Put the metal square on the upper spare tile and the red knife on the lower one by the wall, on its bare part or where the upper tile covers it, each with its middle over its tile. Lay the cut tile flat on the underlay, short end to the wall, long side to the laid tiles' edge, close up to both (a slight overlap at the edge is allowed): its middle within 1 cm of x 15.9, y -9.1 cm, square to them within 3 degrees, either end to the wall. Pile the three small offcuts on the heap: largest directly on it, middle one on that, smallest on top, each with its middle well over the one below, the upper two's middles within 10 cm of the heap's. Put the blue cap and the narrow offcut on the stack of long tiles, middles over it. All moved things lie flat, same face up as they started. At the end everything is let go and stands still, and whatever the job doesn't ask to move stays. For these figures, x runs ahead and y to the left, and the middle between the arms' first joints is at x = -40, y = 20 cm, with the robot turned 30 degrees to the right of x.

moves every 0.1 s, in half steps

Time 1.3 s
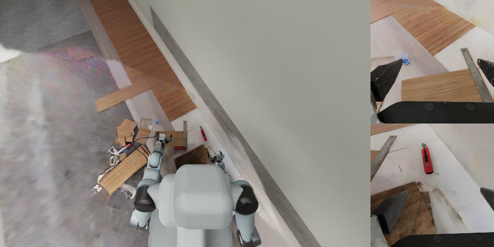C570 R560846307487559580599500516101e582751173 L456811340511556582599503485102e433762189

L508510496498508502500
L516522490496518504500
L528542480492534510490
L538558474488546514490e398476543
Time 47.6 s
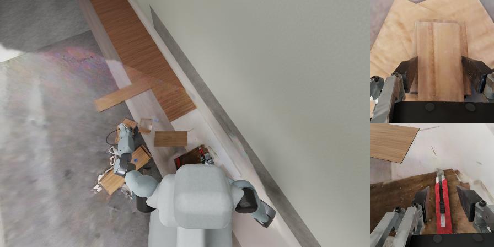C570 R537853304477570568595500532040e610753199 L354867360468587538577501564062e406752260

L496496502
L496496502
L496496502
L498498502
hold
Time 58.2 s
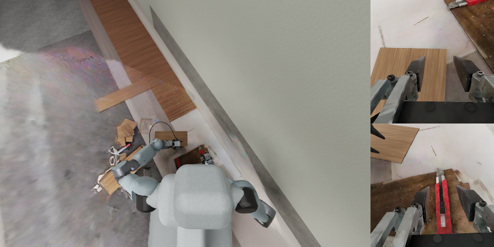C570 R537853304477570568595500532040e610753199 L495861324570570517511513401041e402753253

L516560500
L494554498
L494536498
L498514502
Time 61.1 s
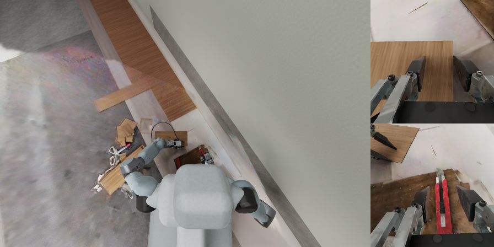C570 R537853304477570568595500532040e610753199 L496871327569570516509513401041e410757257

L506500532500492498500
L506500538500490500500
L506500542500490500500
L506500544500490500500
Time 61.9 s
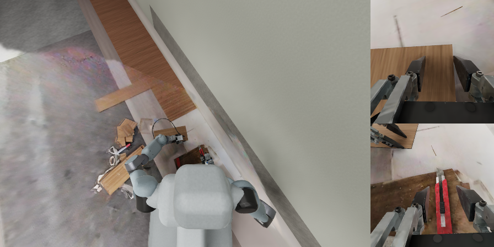C570 R537853304477570568595500532040e610753199 L499871341568570524521512403041e417759263

L498500546500490502500
L498500546500490502500
L498500544500488500500
L496500544500488500500
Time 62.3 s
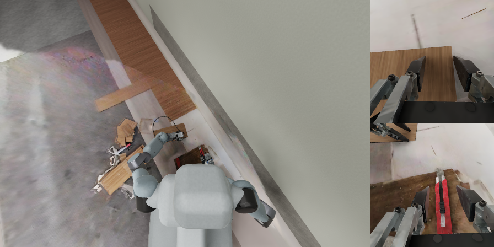C570 R537853304477570568595500532040e610753199 L499871349566570528527512405041e421760266

L494500544500490500500
L492500546500490500500
L492500544500490500500
L492500544500490500500
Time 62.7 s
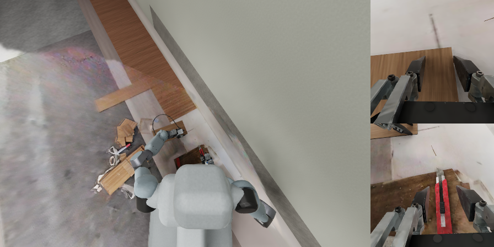C570 R537853304477570568595500532040e610753199 L498871356564570531532512406041e425760269

L492500544502490500500
L490500540502490500500
L490500534500492500500
L492500524500494500500
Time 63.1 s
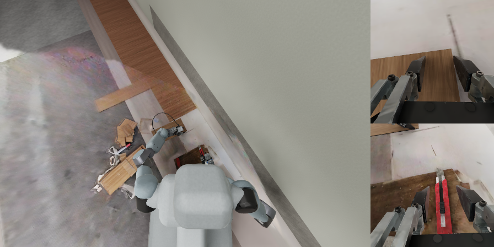C570 R537853304477570568595500532040e610753199 L497871364562570535538513408041e429759272

L494500518
L498500508
L498500506
hold
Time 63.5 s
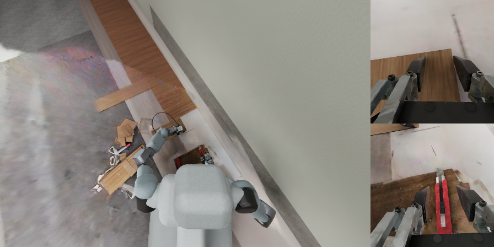C570 R537853304477570568595500532040e610753199 L497871365562570536538513409041e429759273

hold
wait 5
L502494492
L506488486
L500468480
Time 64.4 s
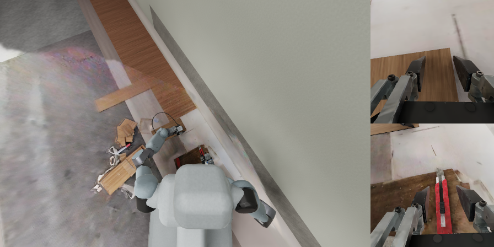C570 R537853304477570568595500532040e610753199 L496870364561570536539513409041e426759270

L494448480
L468458478500476494500
L452476472498452490500
L439498443494446488500
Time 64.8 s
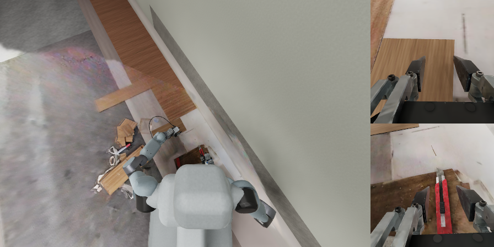C570 R537853304477570568595500532040e610753199 L487864362555569547556511418041e415759259

L429496445496444488500
L421496449496444488500
L421496447496444488500
L418496451496444488500
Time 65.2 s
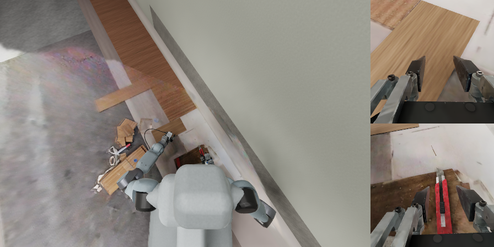C570 R537853304477570568595500532040e610753199 L467864352532567567589503454041e409761235

L417498449496444488500e511508400
L414498453496444488500e523510404
L416500451496442488500
L414498453496442490500
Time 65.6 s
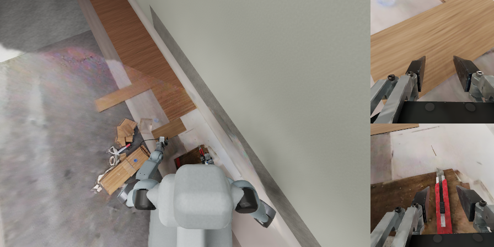C570 R537853304477570568595500532040e610753199 L447864342506568573600496495041e414763217

L416496455496442488500
L424496461498444488500
L430498465498444490500
L452514474498464494500
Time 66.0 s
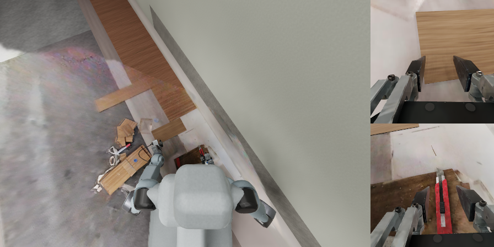C570 R537853304477570568595500532040e610753199 L431865335483570569593489534041e421765208

L470524484500484496500
L480528488500494498500
L496524496
L504512502
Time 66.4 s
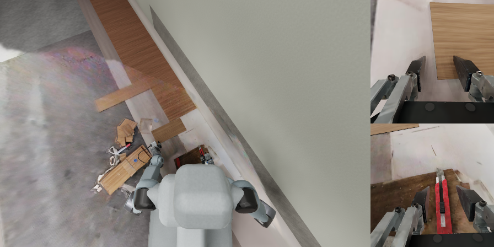C570 R537853304477570568595500532040e610753199 L427870332480570568591488539041e423766208

L506502504
L506498504
L506498504
L506498502
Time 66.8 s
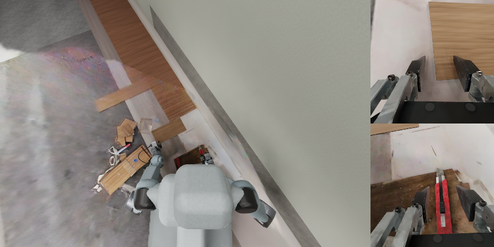C570 R537853304477570568595500532040e610753199 L427870333480570568591488539041e424766208

hold
hold
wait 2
L500502500
L500504500
